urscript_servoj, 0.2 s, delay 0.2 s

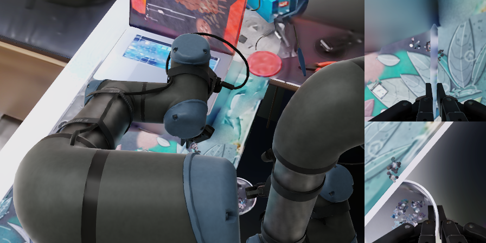R joints -81 -125 -150 36 105 4, 429 -198 -45, 45 34 -83, 21 -94 -27, 6. L joints -102 -107 -107 -55 91 23, 515 -40 85, 2 1 -100, -59 -81 -2, 8. Camera -106 61 982, 60 -9 -79, -14 -99 0
servoj([-1.4183, -2.1820, -2.6228, 0.6368, 1.8410, 0.0705]) # right
rq_move(238) # right
servoj([-1.7823, -1.8757, -1.8662, -0.9521, 1.5943, 0.4052]) # left
rq_move(231) # left

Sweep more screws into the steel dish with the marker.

rq_move(255) # right
servoj([-1.7730, -1.8838, -1.8452, -0.9658, 1.5942, 0.4151]) # left
rq_move(254) # left
